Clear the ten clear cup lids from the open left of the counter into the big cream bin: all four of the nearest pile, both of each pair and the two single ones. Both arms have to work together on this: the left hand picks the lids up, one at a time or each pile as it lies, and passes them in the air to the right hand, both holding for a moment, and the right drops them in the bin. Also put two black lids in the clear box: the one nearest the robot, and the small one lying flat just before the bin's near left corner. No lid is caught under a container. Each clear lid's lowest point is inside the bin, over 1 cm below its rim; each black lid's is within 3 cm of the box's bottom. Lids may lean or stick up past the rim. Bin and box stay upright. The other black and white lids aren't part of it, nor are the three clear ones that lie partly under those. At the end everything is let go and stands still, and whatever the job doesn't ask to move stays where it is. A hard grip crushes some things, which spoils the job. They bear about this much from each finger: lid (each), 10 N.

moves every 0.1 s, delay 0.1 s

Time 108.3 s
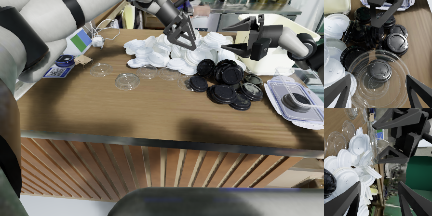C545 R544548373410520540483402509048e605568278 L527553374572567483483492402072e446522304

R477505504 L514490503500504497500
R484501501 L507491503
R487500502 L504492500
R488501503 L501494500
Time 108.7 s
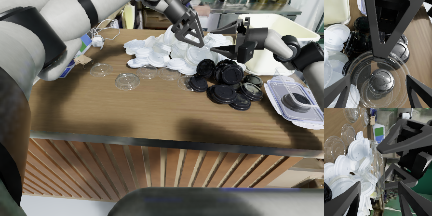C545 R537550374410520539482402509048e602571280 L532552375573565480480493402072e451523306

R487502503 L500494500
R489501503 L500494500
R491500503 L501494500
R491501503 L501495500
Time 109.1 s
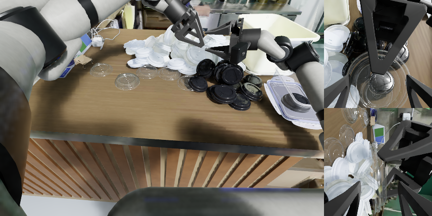C545 R533551375410520539482402508048e600572282 L532551375573565480480492402072e451523306

R491501503 L501496500
R492501503 L500497500
R495500502500500501482
R497500502500500501482
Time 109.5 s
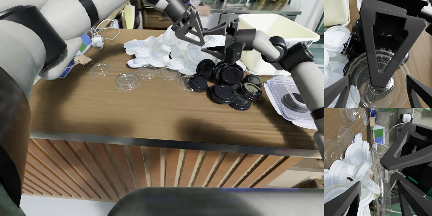C545 R531551376410520538482402508044e598572283 L532550375573565480479493402072e451522306

R498501502500500500475 Le502494499
R498501502499500500487 Le502493499
R498501501499500500488
R499501501
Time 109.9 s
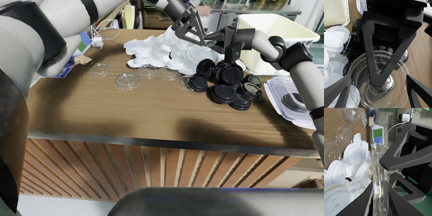C545 R530551376410519539482402507013e598573283 L532550375573565479479493403072e451521306

R499501501
R499502501
R499502501
hold
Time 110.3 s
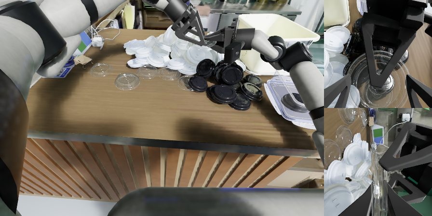C545 R530551376410519539482402508011e598572283 L532550375573565479479493402072e451521306

L501498500
L501498500
L501498500
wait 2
R500499500 L500498500500500500511
L500498500500500500511
R508495502497506502500 L492498501500498503507
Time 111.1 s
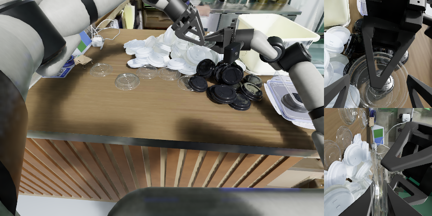C545 R530552376410519538483402508010e598573283 L532550375573565480479493402079e451520306

R516491503495511503500 L483499502500495505500
R524488502494512503500 L471500502501493507500
R530491506492513503500 L465502501502493507500
R532489508492513503500 L462505500501493506500
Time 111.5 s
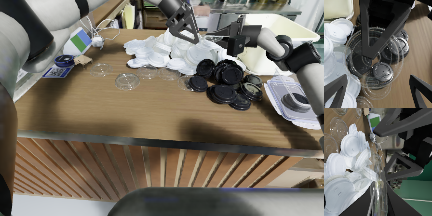C545 R536548379415518550490402518010e601574279 L526549376571569485485494401082e448518304

R530489508493513503500 L462506499501493506500
R530490510493513503500 L462508499501493507500
R529491510493512503500 L463508498501493507500
R530491511492512503500 L464508497501493506500
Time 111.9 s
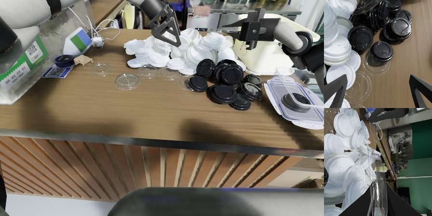C545 R549544384425520563500405530010e604573275 L512551376566575492494495400082e440515298

R529490512493512503500 L463509497500493506500
R529491512493512503500 L463511497500493506500
R528491512493512503500 L464512497501493507500
R529490513493513503500 L465513496501494507500
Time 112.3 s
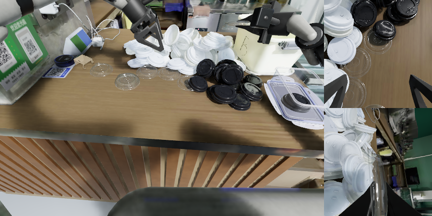C545 R562543389436524573512409540010e606571274 L499554375561580499503496400082e434513293

R528490513493512502500 L464513496501494507500
R528488513494512502500 L464514496501493507500
R530488515494513503500 L465514496501493507500
R533492516493514503500 L465515496501493507500
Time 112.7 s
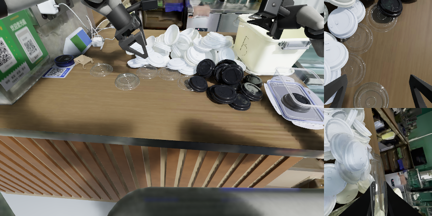C545 R573541395448530580524415547010e607568275 L486559373554584504511498401082e429511287

R532493515493513503500 L465516496501493507500e487503487
R530493515493512503500 L466519496501494507500e487504488
R530496516493513503500 L467522496501494506500
R530496515493513503500 L468528496500493506500
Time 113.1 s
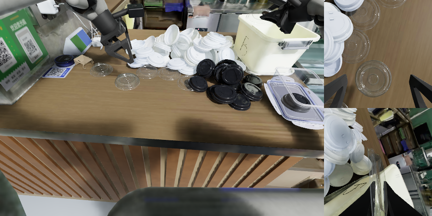C545 R586540401462536585539422550010e607564278 L473563373546588512519503402082e425511282

R530495515493513503500 L471529496500493506500
R518494509496507501500 L483519497499496504500
R514495508497506501500 L491519498499497504500
R516498508496507502500 L496519501500496504500
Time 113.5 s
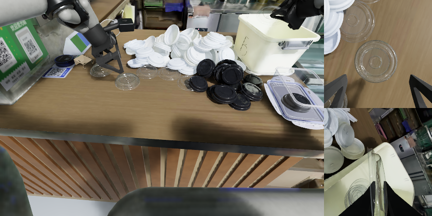C545 R597540406474543587549428550010e607558282 L465571373539591516526506404082e422512280

R519499509496508502500 L497522500499496504500
R510495505498504501500 L500516498
R507495504499503501500 L503512499499500500500
R509497504498504501500 L503511501500499498500
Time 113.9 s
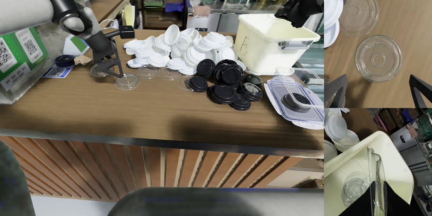C545 R602541409480546586555432549010e606555284 L464576373536592518530507405082e423513281

R510499504498505500500 L505513500499499497500
R507497504499503500500 L505512499498500497500
R506496504499502501500 L504509501
R507497503499503501500 L503508502499499498500
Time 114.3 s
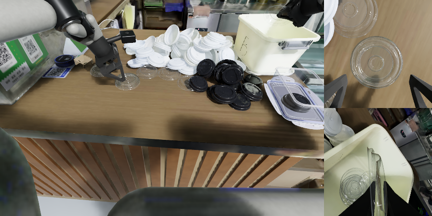C545 R606542410484549586558434548010e605553286 L465579373538591517530505405082e422515281

R506497503499503500500 L502509502499499498500
R505497503499502500500 L502508501499499498500
R503496502 L501506501
R501496500 L500504500
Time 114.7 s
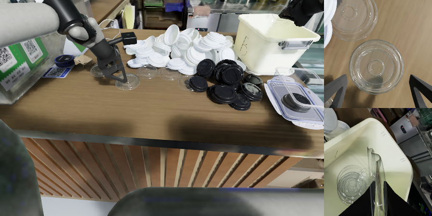C545 R608542411486550585560436547010e605552287 L466581374540590516531504405082e422516282

R499496500 L499503500
R499497499 L499503500
R499497499 L499503500
R499497500 L499503500
R501498500 L499502500
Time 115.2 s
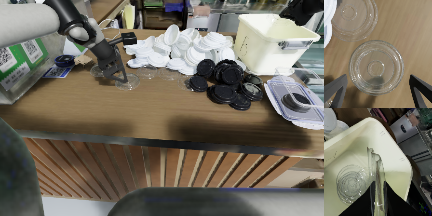C545 R608542411486551585561436547010e605552287 L466581374540590516531503405082e422517282

R500497500
R500497500
R500497500
R500498500
hold
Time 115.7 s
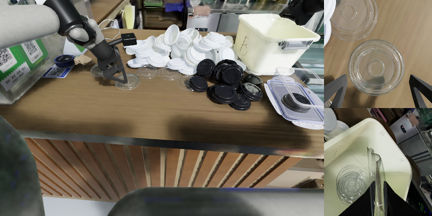C545 R608542411486550585561436547010e604551288 L466582374540590516531503405082e422517283

hold
R503508504497506505500 L503503503500500498500
R505516509495512510500 L506507505500499496500
R504521512494515512500 L507511504499499495500
R502521513494515512500 L508512502499500495500
R502518513494514512500 L506510502500500496494
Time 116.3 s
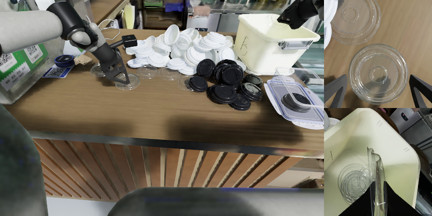C545 R611548414493555583575448541010e600551292 L468585375544588517533501406082e423519284

R502517513495514512500 L505508501500499497494
R500509508497509507538 L503504500500500499491
R498503503499503503538 L501502499499500500495
R500498501500500500525 L500502499
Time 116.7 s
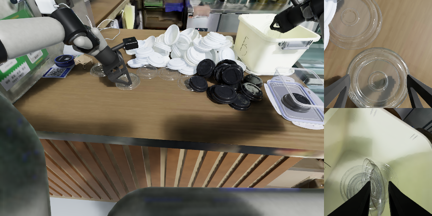C545 R610554418497559581586460532032e594550298 L469587376547587517533501406073e423521285

R502500500500501500506 L501502499
R503500500 L501501498
R502500500 L501501497
hold
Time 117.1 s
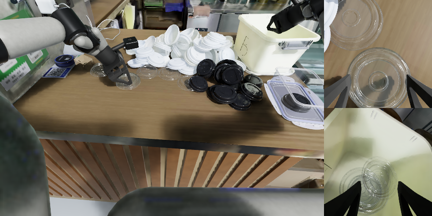C545 R610553418497559581586460532047e594549298 L469587377547587518534501406072e423521285

R498491498 L500494499
R495482496 L501488499
R488473493504493497500 L503479499500503498500
R480468492509486494500 L506472499500505497500
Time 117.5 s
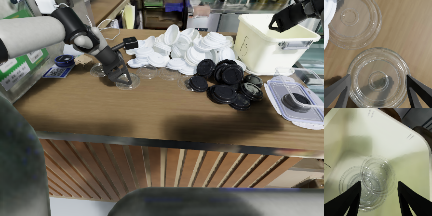C545 R610550417498559581586460531047e594549297 L469586376547587516533499406072e423521285

R477476488511483493500 L511468501501505496500
R479491484509484494500 L514469502501505496500
R476498482509484494500 L518475501500506496500
R474496481509483493500 L522478501500506496500
